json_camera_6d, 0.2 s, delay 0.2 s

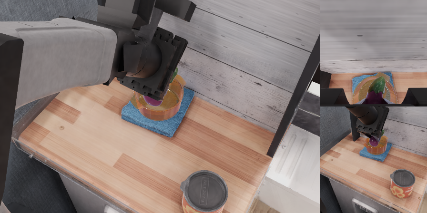R -9 -33 676, 35 -2 93, 85 42 -31, 29. Camera 600, 0 -58 -81
{"arm": {"position": [-0.009, -0.033, 0.676], "rotation": [0.389, -0.905, -0.170, 0.850, 0.424, -0.312], "gripper": 0.029}}

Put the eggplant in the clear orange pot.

{"arm": {"position": [-0.009, -0.022, 0.695], "rotation": [0.391, -0.903, -0.179, 0.850, 0.428, -0.307], "gripper": 0.000}}
